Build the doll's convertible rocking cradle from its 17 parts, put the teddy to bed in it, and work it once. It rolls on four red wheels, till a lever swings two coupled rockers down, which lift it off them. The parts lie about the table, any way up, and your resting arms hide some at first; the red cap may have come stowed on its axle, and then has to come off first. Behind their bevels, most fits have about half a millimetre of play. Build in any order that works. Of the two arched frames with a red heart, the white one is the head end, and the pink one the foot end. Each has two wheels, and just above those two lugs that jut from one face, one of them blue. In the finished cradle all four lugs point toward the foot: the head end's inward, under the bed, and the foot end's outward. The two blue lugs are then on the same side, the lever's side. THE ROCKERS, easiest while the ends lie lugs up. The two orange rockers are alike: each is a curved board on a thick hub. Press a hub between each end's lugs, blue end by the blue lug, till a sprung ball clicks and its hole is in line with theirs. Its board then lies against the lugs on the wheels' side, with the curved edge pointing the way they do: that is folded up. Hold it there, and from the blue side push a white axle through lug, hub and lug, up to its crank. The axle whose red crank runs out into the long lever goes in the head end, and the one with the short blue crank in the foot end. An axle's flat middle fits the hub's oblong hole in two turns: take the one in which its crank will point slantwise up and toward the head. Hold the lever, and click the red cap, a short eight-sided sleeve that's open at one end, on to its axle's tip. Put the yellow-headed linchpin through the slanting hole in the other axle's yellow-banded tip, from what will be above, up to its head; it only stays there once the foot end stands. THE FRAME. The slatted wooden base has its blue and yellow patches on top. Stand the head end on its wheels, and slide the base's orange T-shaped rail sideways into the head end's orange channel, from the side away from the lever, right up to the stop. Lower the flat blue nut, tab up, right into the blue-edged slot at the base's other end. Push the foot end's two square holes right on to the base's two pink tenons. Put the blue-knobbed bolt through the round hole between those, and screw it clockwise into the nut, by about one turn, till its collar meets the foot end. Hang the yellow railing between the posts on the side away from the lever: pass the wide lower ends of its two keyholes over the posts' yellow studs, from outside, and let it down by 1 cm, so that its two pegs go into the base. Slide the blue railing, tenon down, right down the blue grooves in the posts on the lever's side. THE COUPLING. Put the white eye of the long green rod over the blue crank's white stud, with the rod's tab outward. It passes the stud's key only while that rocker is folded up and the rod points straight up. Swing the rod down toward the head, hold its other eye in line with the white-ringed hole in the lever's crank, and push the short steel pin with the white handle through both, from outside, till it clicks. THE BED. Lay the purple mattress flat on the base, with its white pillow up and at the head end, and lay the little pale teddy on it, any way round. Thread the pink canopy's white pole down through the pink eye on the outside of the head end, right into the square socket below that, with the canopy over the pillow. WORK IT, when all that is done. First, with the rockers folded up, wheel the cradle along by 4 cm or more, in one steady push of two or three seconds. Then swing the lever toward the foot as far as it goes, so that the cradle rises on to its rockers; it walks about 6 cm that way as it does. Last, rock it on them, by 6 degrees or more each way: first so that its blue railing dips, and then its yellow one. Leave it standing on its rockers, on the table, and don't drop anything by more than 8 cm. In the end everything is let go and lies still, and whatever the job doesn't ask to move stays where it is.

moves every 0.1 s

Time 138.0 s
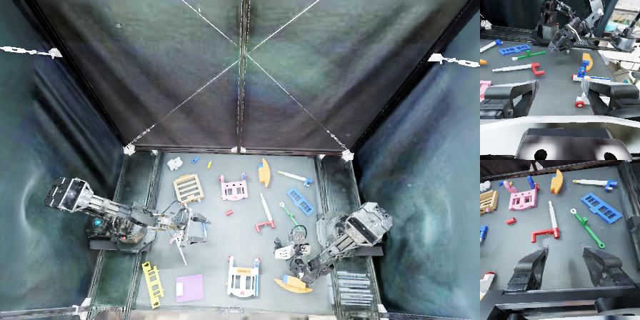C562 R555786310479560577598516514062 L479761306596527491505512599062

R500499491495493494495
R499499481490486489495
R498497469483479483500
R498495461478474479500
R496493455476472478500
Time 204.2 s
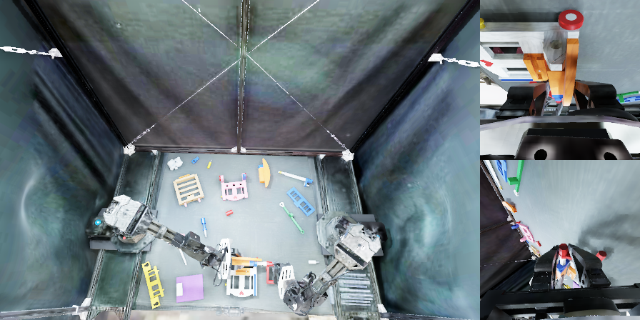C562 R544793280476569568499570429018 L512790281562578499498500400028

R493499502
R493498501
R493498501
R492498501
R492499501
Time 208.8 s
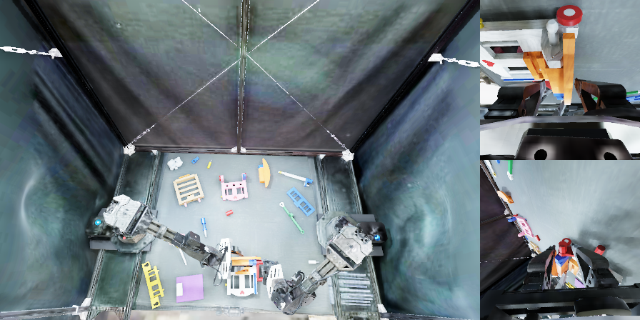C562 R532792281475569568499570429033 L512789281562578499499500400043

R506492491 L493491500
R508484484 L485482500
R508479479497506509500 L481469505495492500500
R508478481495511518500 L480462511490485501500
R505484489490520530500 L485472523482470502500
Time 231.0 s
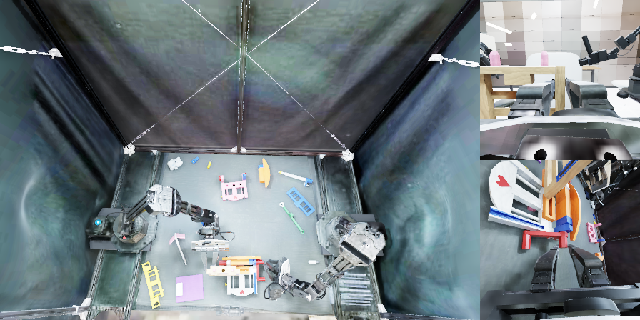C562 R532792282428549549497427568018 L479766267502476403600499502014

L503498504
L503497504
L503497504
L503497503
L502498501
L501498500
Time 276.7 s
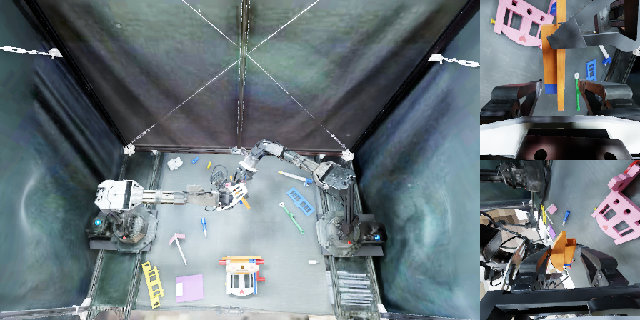C562 R500760353440555443542583536051 L510760342544583535425555464051

L498505500
L499503499
hold
hold
hold
hold
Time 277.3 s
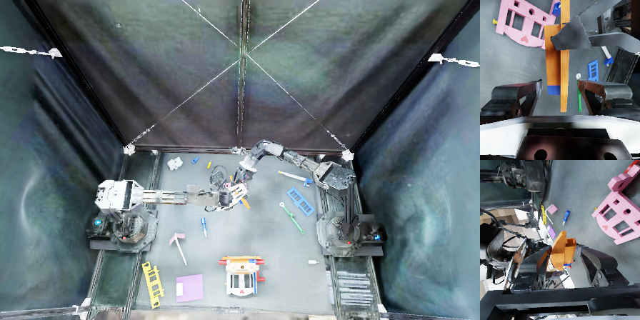C562 R500760353440555443542583536051 L510761342543583535425555463051

L500500499499500500460
L500500499499500500460
L500500500500500500462
L501499501500500500474
L501499500500500500474
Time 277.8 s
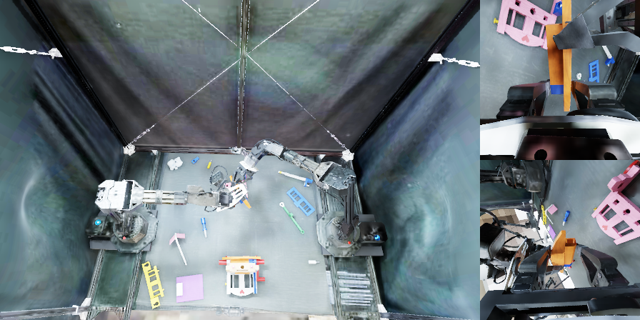C562 R500760353439555443542583536051 L510761342543583535424554463028

L501499501500500500474
hold
hold
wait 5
R500500500500500500514
R500500500500500500511
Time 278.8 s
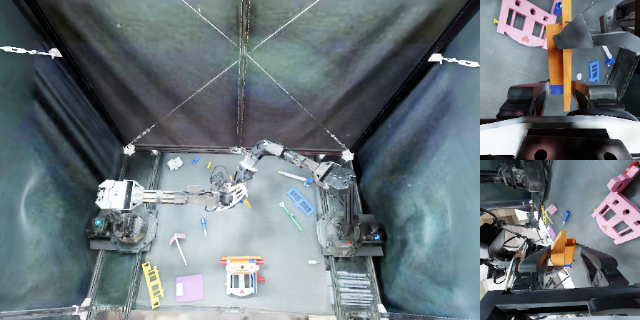C562 R500760353439555443542583536055 L510761342542584535424554463028

R500500499500500500509
hold
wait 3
R506495506
R512489512
R520483519
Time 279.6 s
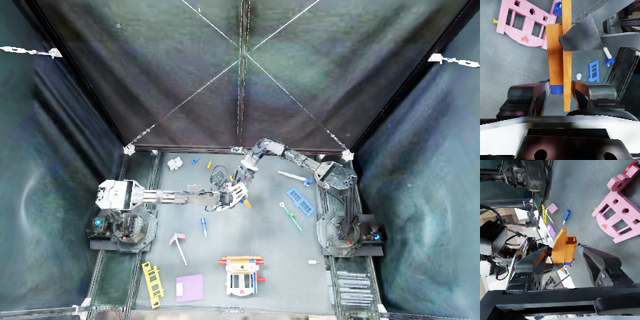C562 R501758353440555442541584536060 L510761342542584535424554463028

R524478526
R521482523
R515487516
R508494508
R504497503
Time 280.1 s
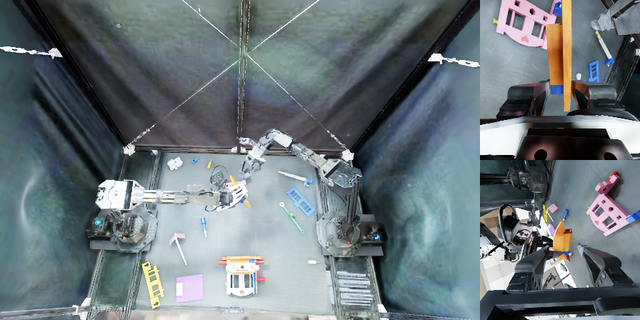C562 R508752361439555443541584536060 L510761342543584535424554463028

R502499502
R501500502
R501500502
R501500502
R501500502
R501500502
hold
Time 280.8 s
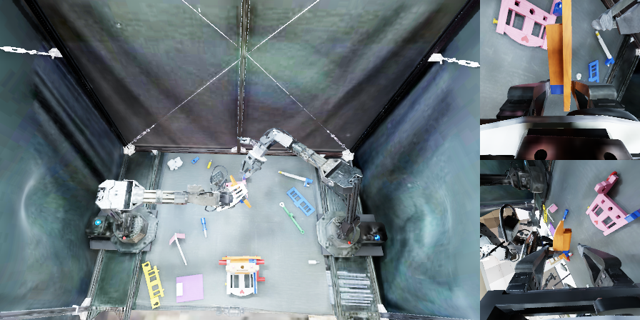C562 R509752361439555443542583536060 L510761342543584535424554463028

hold
hold
hold
R500500500500500500460 L490496507501502501490
R500500500500500500460 L481491515503504503490
R500500500500500500460 L468484528504505505490
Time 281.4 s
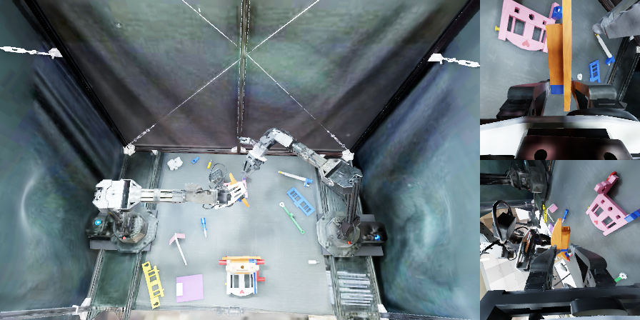C562 R509752361439555443542583536021 L507759344543584535422553468028

R500500500500500500472 L460480536505505507490
R500500500500500500485 L455480538505506508490
L454480537505506508490
R502512494508491500500 L454482536505506507490
R505523488515483500500 L455482535505506507490
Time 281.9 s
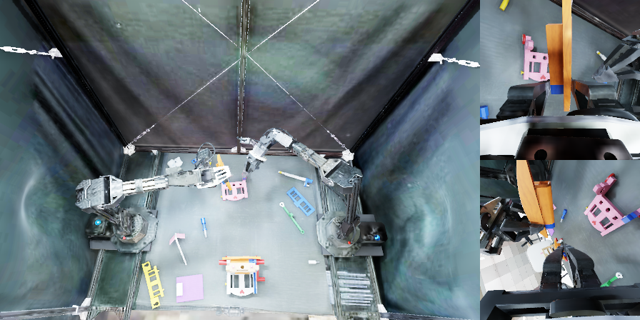C562 R510753361442558443539581543000 L489750361537585538413546483028

R508538481523471500500 L460484531504505507490
R509547475527463500500 L464488527503504506490
R512552477528459499500 L474493518502503505490
R515551480527457499500 L482496511501501503490
R516547486525455498500 L491500504
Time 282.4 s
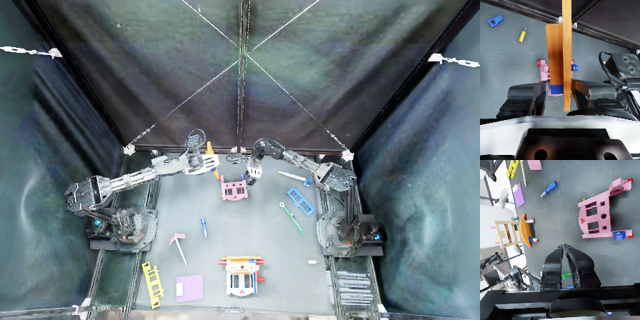C562 R515769354472581448498554584000 L478744370534585540409541490028

R517545489523454498500 L495502501
R516541493521453497500 L497503501
R516537496520453496500 L497503500
R514533499518452495500 L497503500
R513529501517451494500 L497502501
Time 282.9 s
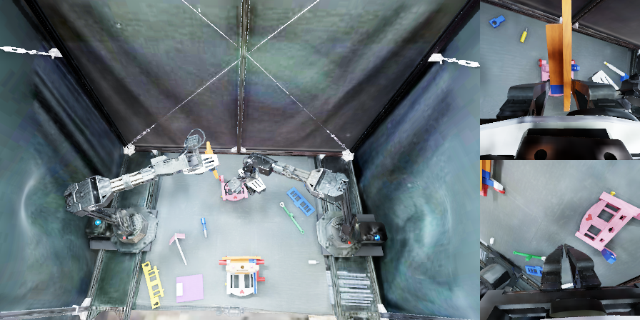C562 R522783353505595470437527573000 L477744370534585540409541490028

R510526503516450493500 L498502501
R508523505515450492500
R505519506513449490500
R503516507513450488500
R500512507512450486500
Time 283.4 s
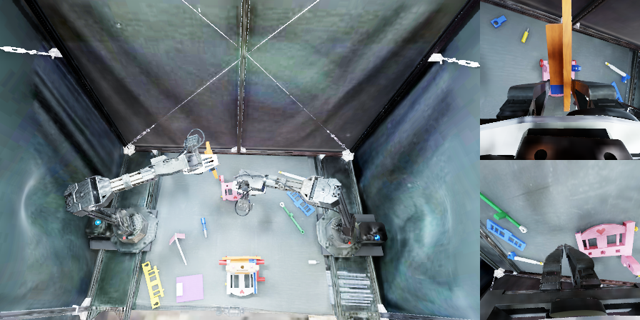C562 R523788356526597504404525513000 L477745370533585540409540490028

R497509507512450485500
R493506506512451482500
R490503506512451480500
R486503503512452478500
R483502502513453477500
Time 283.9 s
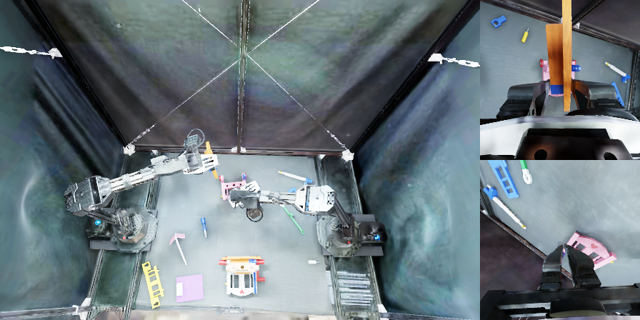C562 R518787359531585542428550452000 L477745370533585540409540490028

R481505500513453475500
R479507499514453475500
R476510496514454473500
R475513493515455472500
R479519491514462473500
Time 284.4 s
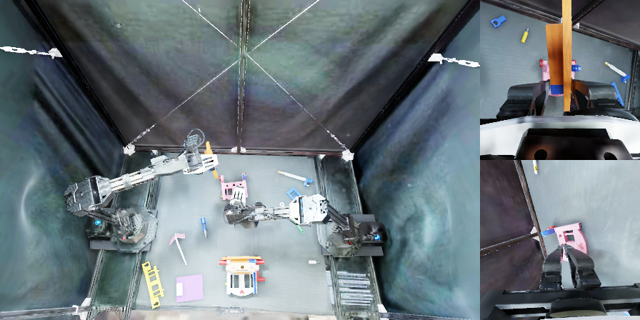C562 R507787359517565574491576435000 L477745370533585540409540490028

R481523490513467477500
R490530495509480484500
R498534500505490491500
R503530501503496494500
R505524502502498495500
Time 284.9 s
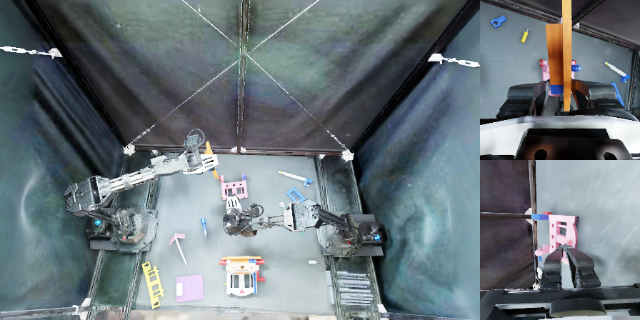C562 R501796357508557581515580442000 L477745370533585540409540490028

R506517501502498495500
R505513501502498496500
R505511501502499496500
R506510501502499496500
R506509501502499496500
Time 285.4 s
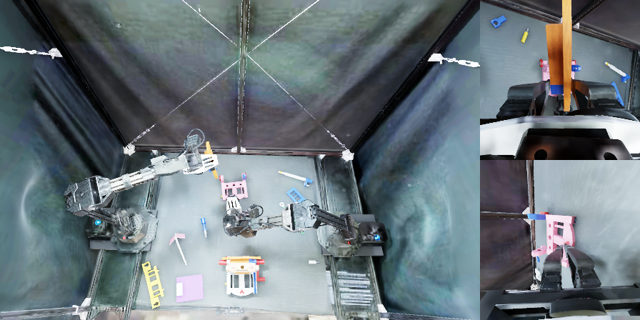C562 R501798357508557582516580442000 L477745370533585540409540490028

R505508501502499496500
R506508501502499496500
R505506501502499497500
R504504500
R503504500
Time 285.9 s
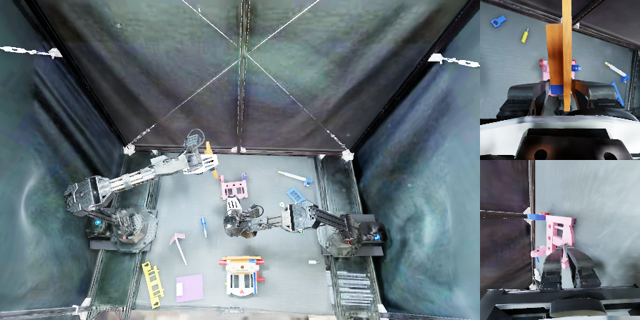C562 R502798357508555583518581444000 L477745370533585540409540490028

R503504500
R502503499
R502504500
R502503500
R502503500
R502503500
R501502500
R501502500
R501503500
R501502500
R501502500
R501502500
R501502500
R501502500
R501502500
R501502500 L511503504494489498490
R501502500 L521507508488478497490
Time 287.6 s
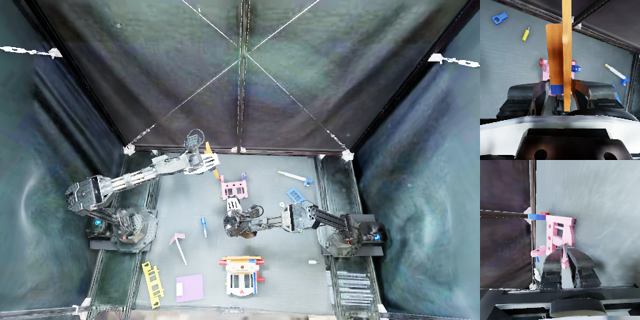C562 R502798357508555583519581445000 L478746371531587539411541481028

R501502500 L534514512481465495490
R501502500 L542519514478457494490
R501503500 L543527515477452495490
R501502500 L543531514478451497490
R501502500 L539536512480449499490
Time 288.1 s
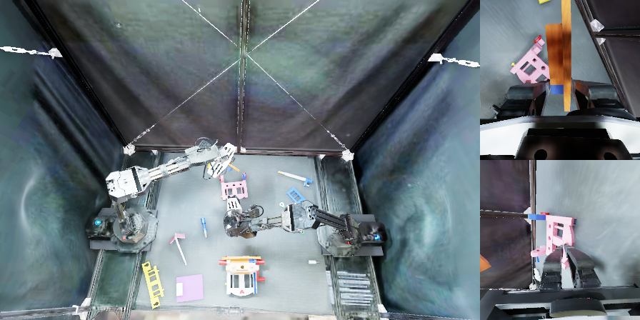C562 R502798357508555583519581445000 L495757377514596525452529417028

R501502500 L536540510482449500490
R501503500 L530543508485453501490
R501502500 L524544506487458502490
R501502500 L514534504492474502490
R501502500 L507524502496489501490
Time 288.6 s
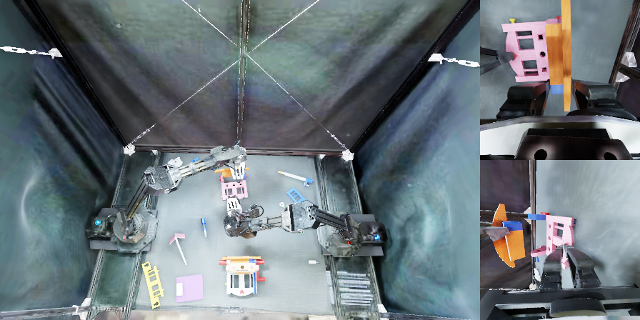C562 R502798357508555583519581445000 L505777380499599511509511401028

R501503500 L504511501499497499490
R501503500 L503506500
R501502500 L501503499
R501502500
R501502500
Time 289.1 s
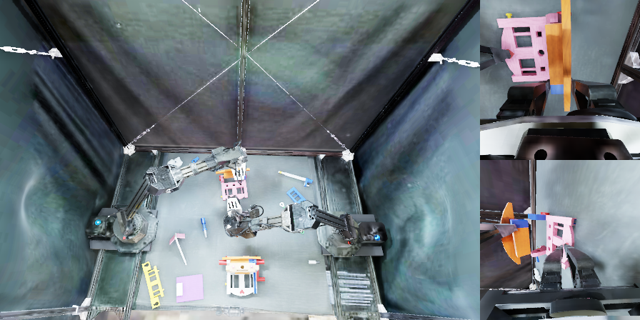C562 R502798357508555583519581445000 L506779380500599511510511401028

R501502500
R501503500 L499499498
R501503500
R501503500
R501502500
R501502500
R501502500
R501502500
R501502500
R501502500
R501503500 L501501501
R501502500 L502503501499500499490
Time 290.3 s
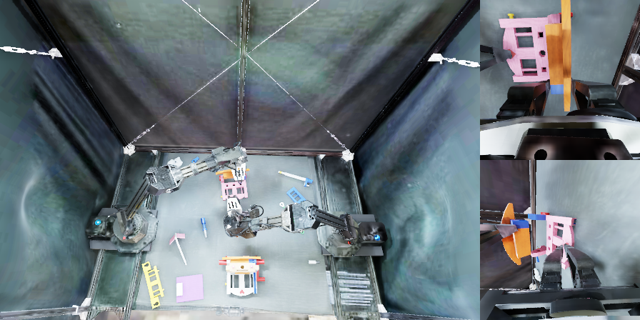C562 R502798357508555583519581445000 L506779380500599510511510401028

R501502500 L502503501
R501503500 L502502501
R501502500 L501502501
R501502500 L501502500
R501502500 L501502500
R501503500 L501502500
R501502500 L501502500
R501502500 L500502500
R501503500
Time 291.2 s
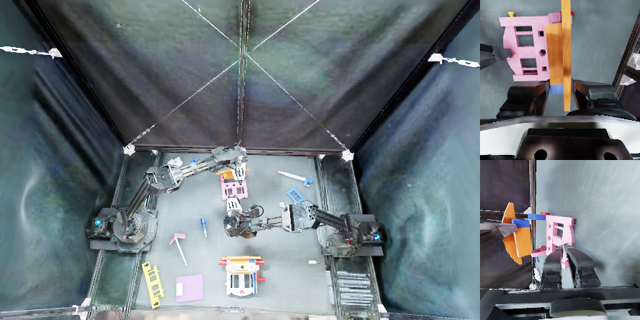C562 R502798357508555583519581445000 L506780380500600509511509401028

R501502500
R501502500
R501502500
R501503500
R501502500 L500502501
R501502500 L500505501
R501503500 L500507502500501501490
R501502500 L500509502
R501502500 L500508502
R501503500 L500506502
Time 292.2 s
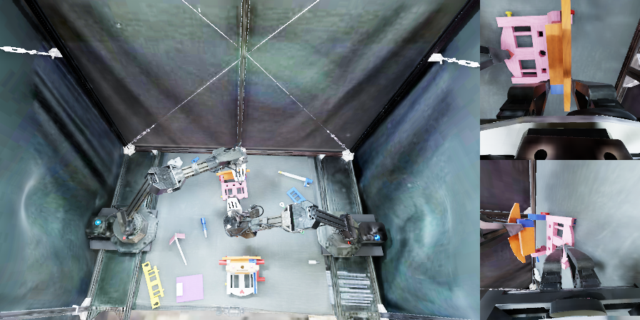C562 R502798357508555583519581445000 L506782380500600509510509401028

R501502500 L500505501
R501502500 L500504501
R501503500 L499503501
R501502500 L499502501
R501502500 L499502501
R501502500
R501503500
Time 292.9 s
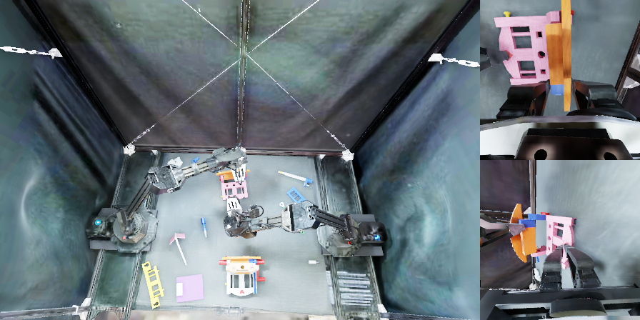C562 R502798357508555583519581445000 L506783380500600509510509401028

R501503500
R501502500
R501502500
R501502500
R501502500
R501502500
R501503500
R501503500 L500503500
R501502500 L501505501499501500490
R501502500 L500508501
R501503500 L500508501
R501503500 L500505501
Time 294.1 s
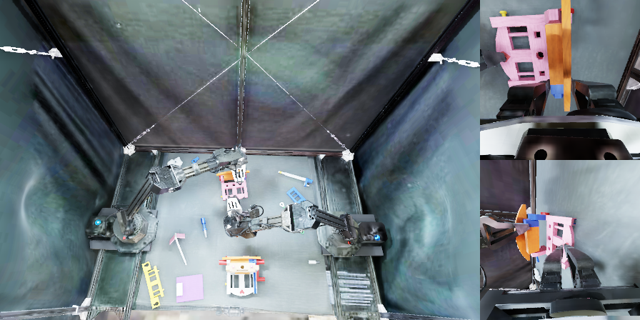C562 R502798357508555583519581445000 L506786381500600509509509401028

R501502500 L500505500
R501502500 L500506500
R501502500 L499508500
R501503500 L499510500
R501503500 L500506500
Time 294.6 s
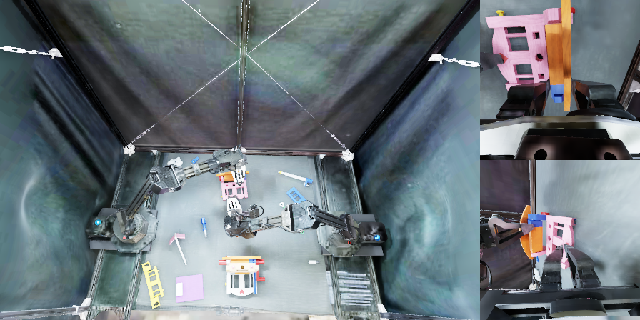C562 R502798357508555583519581445000 L506789381500600508509508401028

R501502500 L500503500
R501502500
R501503500
R501502500
R501502500
R501503500
R501502500
R501502500
R501502500
R501502500
R501503500
R501503500
R501502500
R501490498 L500499499
R502480497 L500498500
R501472496
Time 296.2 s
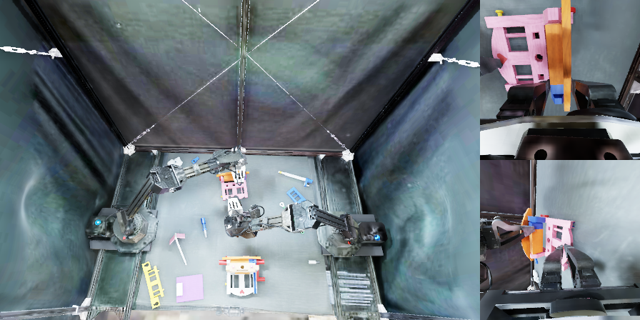C562 R504798357510555583520580444000 L506789381500600508509508401028

R497465496
R494469497500499503500
R493476498500498503500
R493481498500498503500
R493482499501498504500
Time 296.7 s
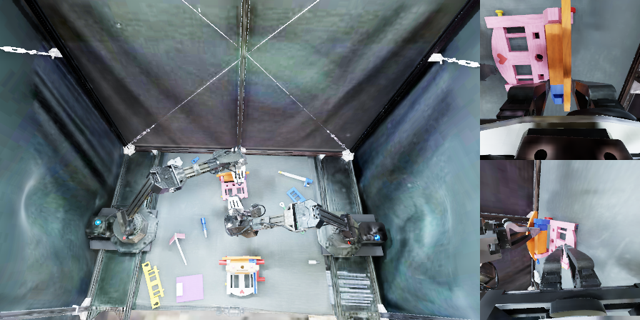C562 R505794356512556582521579443000 L506789381499600508509508401028

R493482499501499504500
R492482499501498504500
R493486499501499503500
R494491499
R496495499
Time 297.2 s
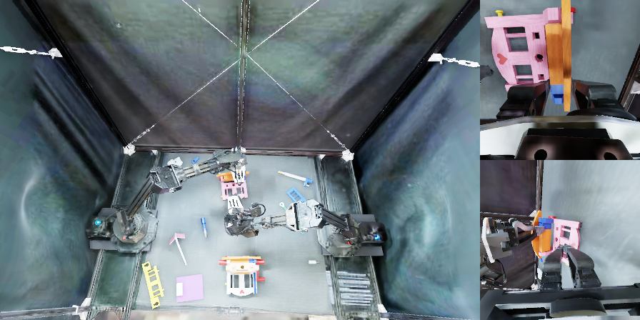C562 R504791356510556582519580443000 L506789381499600508509508401028

R497496499
R498497499
hold
hold
hold
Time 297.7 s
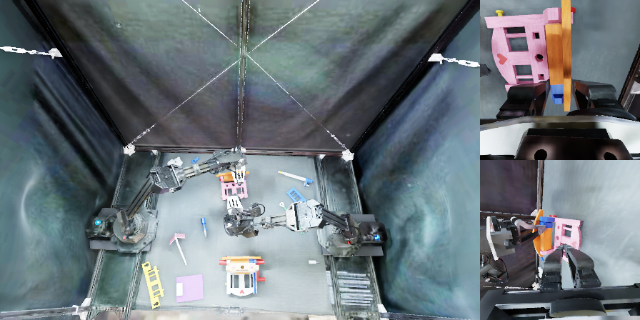C562 R503790356510556583519580444000 L506789381499600508509508401028

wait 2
R509497502499508511524
R518493503498517521524
R532489504498528533517
R541489505497535539500
R548490506497539541500
